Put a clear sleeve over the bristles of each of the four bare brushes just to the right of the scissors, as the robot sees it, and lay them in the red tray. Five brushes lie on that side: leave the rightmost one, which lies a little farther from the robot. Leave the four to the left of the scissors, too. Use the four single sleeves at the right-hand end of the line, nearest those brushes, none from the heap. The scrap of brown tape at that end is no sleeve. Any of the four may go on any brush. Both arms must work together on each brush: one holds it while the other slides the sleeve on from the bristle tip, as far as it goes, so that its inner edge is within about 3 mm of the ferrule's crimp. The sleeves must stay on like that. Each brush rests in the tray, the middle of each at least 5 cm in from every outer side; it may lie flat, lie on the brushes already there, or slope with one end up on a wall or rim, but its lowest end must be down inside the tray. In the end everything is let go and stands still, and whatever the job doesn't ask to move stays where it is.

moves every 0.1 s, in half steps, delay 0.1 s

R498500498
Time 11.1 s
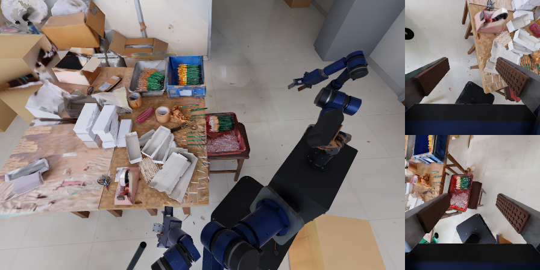C553 R635693478456583534590539522075 L460711297459583537515466593076

R495502493496498498500
R490502485493494495500
R485502476489492493500
R480504464485490492500
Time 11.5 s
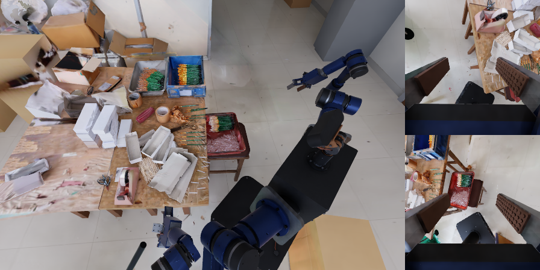C553 R632693475456585528589538525075 L460711297459583537515466593076

R476508452481488490500
R473508439473488489500
R471510421464486486500
R469510407458488485500
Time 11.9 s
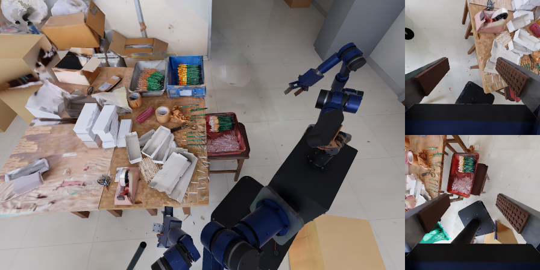C553 R625694460460591505589538527075 L460711297459583537515466593076

R471508391452492481500
R470500377443496480500
R467488369437502477500
R459476370433510473500
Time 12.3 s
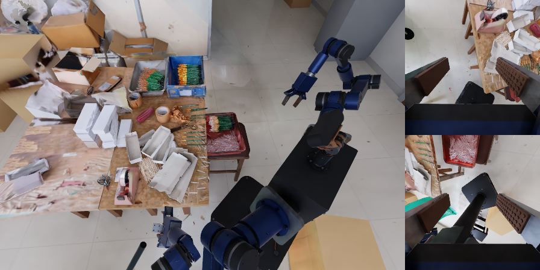C553 R616691430473587459594534510075 L460711297459583537515466593076

R449464373428516470500
R438454380424520466500
R422448400425528462500
R403448422427534458500
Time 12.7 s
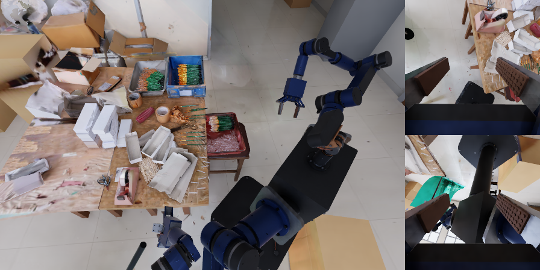C553 R599679405479556420598506479075 L460711297459583537515466593076

R391456444427536456500
R380468471430542452500
R374490492436542449500
R371510513440542450500
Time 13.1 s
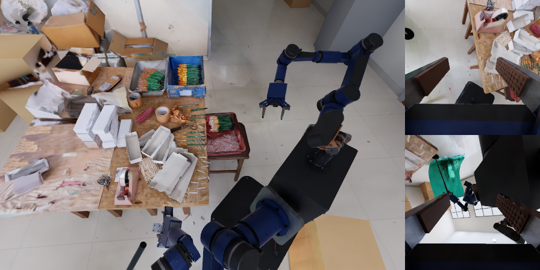C553 R571672400464520409580457458075 L460711297459583537515466593076

R376532526446542450500
R393550534454536453500
R408562537459534458500
R423566535466530464500
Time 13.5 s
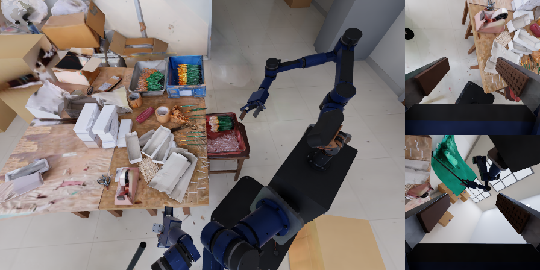C553 R549679406445506417552424460075 L460711297459583537515466593076

R445560530472522469500
R464550522481516478500
R481532512490510487500
R496514504497502494500
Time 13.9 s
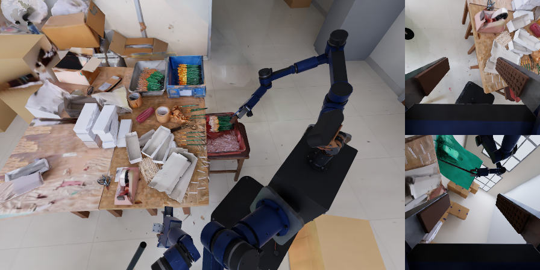C553 R540689411435505424532411467075 L460711297459583537515466593076

R502504502
hold
R502504502
R502504502
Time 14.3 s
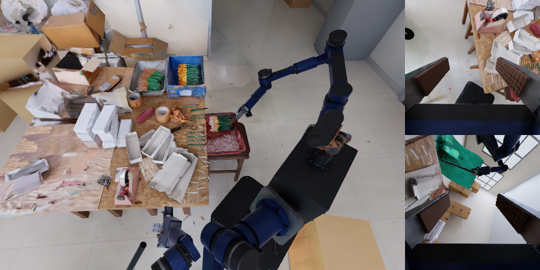C553 R540690411435505424531411467075 L460711297459583537515466593076

R502504502
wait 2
R493500507498504500500
R470498523496510496500
R441496549491520491500
R416494576485530488500
R399498600480536486500
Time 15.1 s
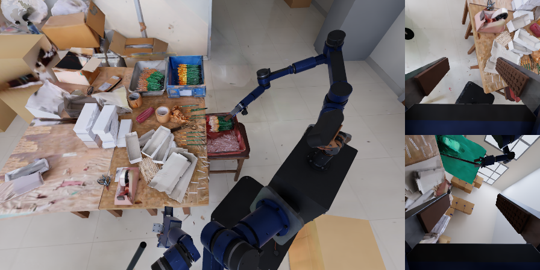C553 R528689422425504434521407470075 L460711297459583537515466593076

R387504622476542483500
R380514646469550477500
R382526664465556474500
R391540677461558472500
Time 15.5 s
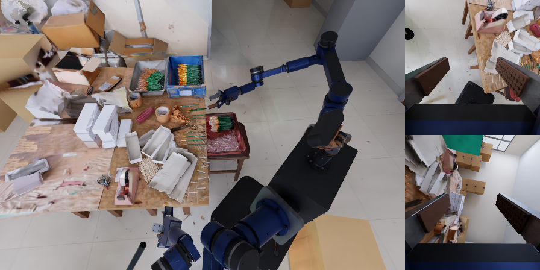C553 R499693460405509471493401493075 L460711297459583537515466593076

R412556679456558471500
R430572679452560469500
R451588669452560467500
R470600646448558468500
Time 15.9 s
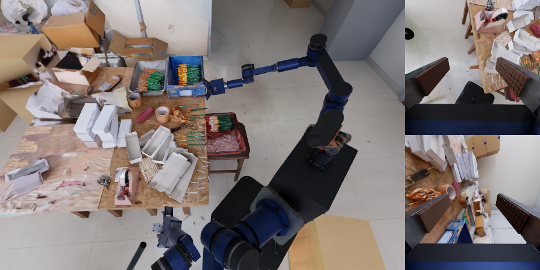C553 R486710498405530510475410537075 L460711297459583537515466593076

R489608620444556468500
R504610586444552470500
R516608555444548470500
R525602525444542470500
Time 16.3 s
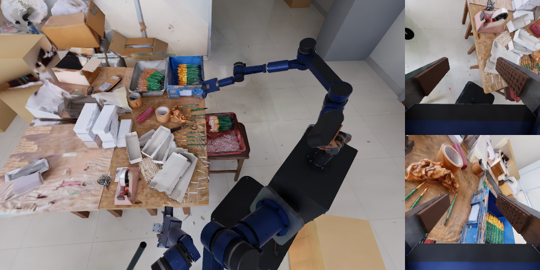C553 R487731516421556525479438575075 L460711297459583537515466593076

R526588499445538474500
R526576479449534478500
R522564463453530479500
R519548456458524481500
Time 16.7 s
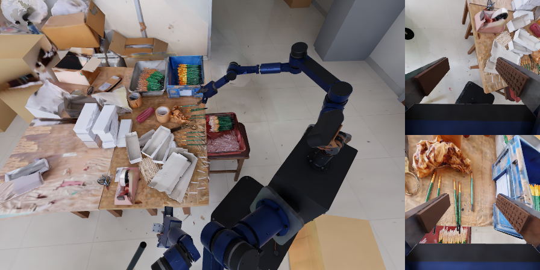C553 R494750512442580515496479598075 L460711297459583537515466593076

R515536452462518484500
R511524456471514489500
R509514469479510492500
R504508481489506495500
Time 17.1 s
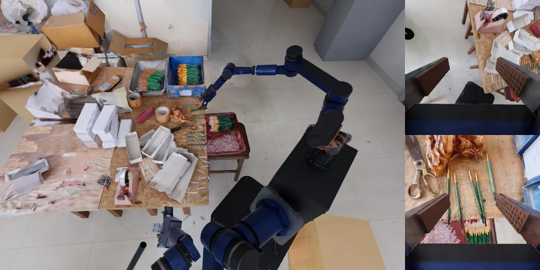C553 R496754504449586503505499600075 L460711297459583537515466593076

R499504494
hold
hold
hold
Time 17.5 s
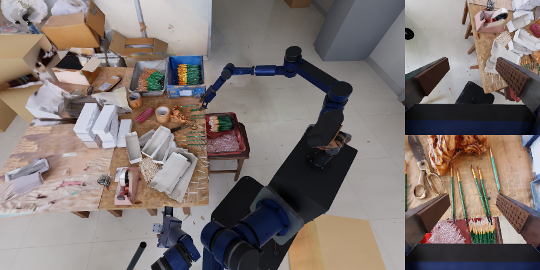C553 R496755503449586503506500600075 L460711297459583537515466593076

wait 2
L500498500498498500500
L498498500498496500500
L498496500496494500500
L498494500496492500500
L496494502494490503500
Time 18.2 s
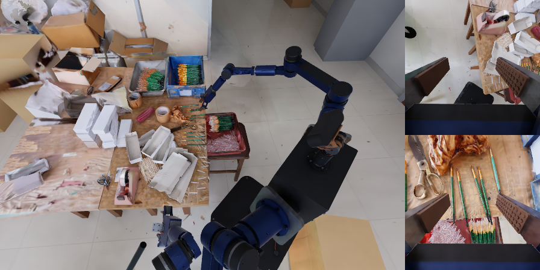C553 R496755503449586503506500600075 L459710297457584534511468594076

L496494502494488503500
L498492502492488503500
L499492506492486503500
L499492508493486505500
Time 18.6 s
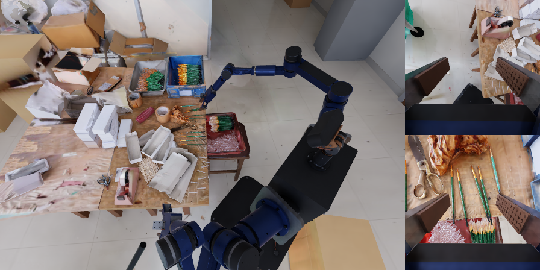C553 R496755503449586503506500600075 L459708298453584526501472596076

L501492508495486507500
L501494510495486507500
L503494510495486507500
L505496511495486509500
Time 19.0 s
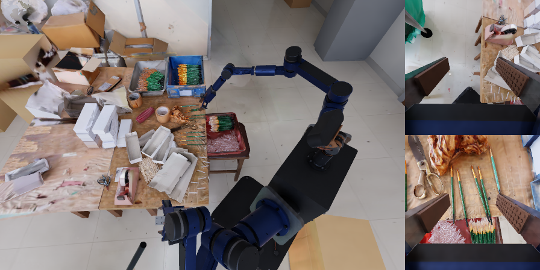C553 R496755503449586503506500600075 L459707300447583518491474596076

L506496513495486511500
L508498513497488510500
L510500515497488510500
L512502515499488510500
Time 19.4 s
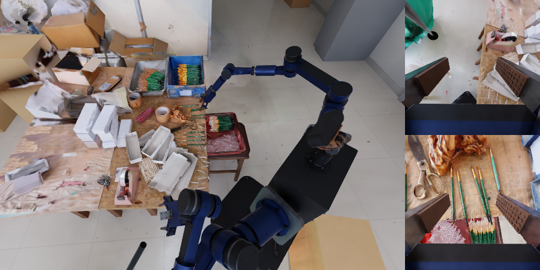C553 R496755503449586503506500600075 L460707302440579510482474595076

L514504517499492512500
L514506515501492512500
L514508513501492510500
L515508512501494510500
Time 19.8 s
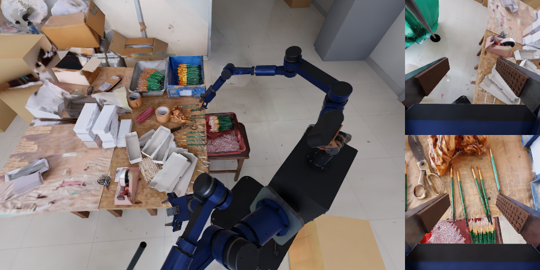C553 R496755503449586503506500600075 L464708306433574507477471593076

L517508512503496510500
L515508510503496508500
L513508511503496506500
L513508509503498506500
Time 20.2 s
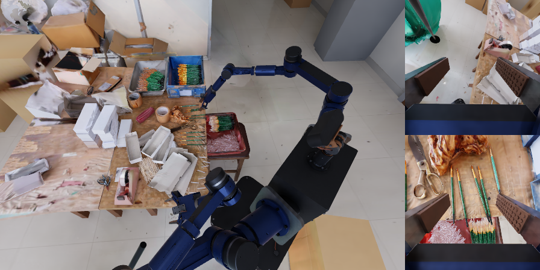C553 R496755503449586503506500600075 L466709308429570506475467591076

L513508507503498506500
L511506505
L508506503502500504500
L504504502
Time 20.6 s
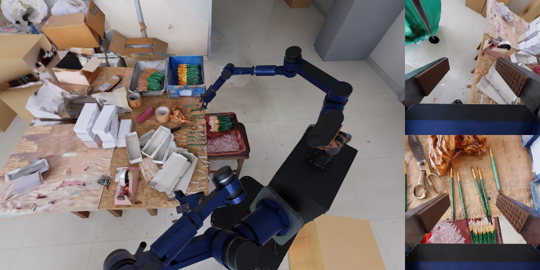C553 R496755503449586503506500600075 L468710308428569506474465590076

hold
hold
hold
hold
hold
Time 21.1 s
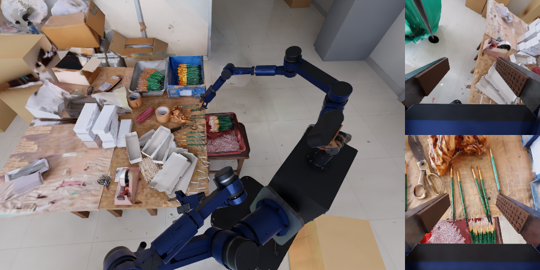C553 R496755503449586503506500600075 L468711308427568507475465590076

L502500502
L503502508504496498500
L504504514507490495500
L506504519511486491500
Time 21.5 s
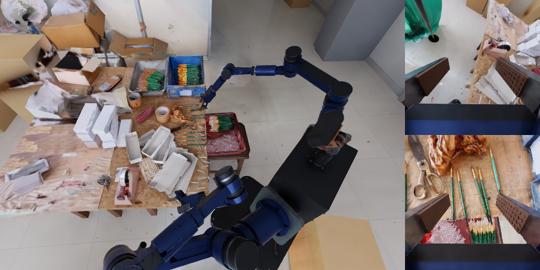C553 R496755503449586503506500600075 L469711310429570506469462587076

L509506525513484488500
L512508531517478488500
L514510537519474486500
L515512543518472484500
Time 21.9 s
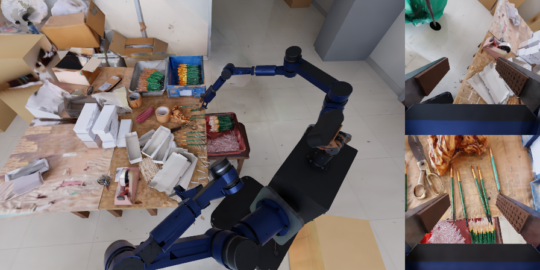C553 R496755503449586503506500600075 L471712316434575504453455576076

L516514549520468484500
L518514552522464483500
L521518558524460481500
L519520562524456481500
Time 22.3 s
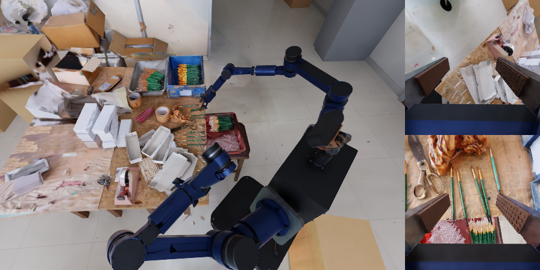C553 R496755503449586503506500600075 L475716328444583501429452551076

L521524564524452481500
L522526568524450481500
L524530572522448479500
L524534572522446479500
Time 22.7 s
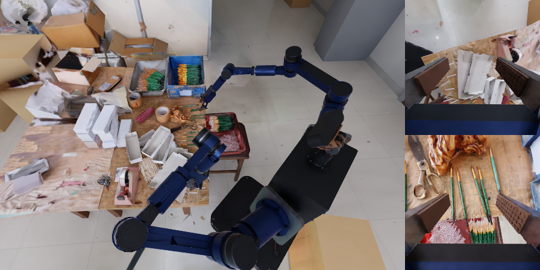C553 R496755503449586503506500600075 L480722345459591498409459504076

L524536572520444482500
L522536572518442484500
L522538572516442484500
L522542572516442484500
